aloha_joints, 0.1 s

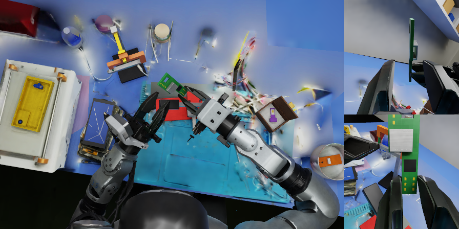R joints -37 -58 26 -36 52 24 3, 297 -20 223, 61 77 -20, 79 -59 17, 16. L joints -4 23 -16 -41 -48 10 0, 275 33 241, 81 -54 25, -59 -68 45, 31. Camera 159 8 873, 14 0 -99, 4 -100 1
[-0.074, 0.404, -0.282, -0.722, -0.833, 0.174, 0.001, 0.38, -0.652, -1.008, 0.452, -0.636, 0.903, 0.427, 0.053, 0.20]

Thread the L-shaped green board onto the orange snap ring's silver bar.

[-0.067, 0.393, -0.302, -0.730, -0.819, 0.158, -0.007, 0.39, -0.652, -1.008, 0.452, -0.636, 0.903, 0.427, 0.053, 0.00]
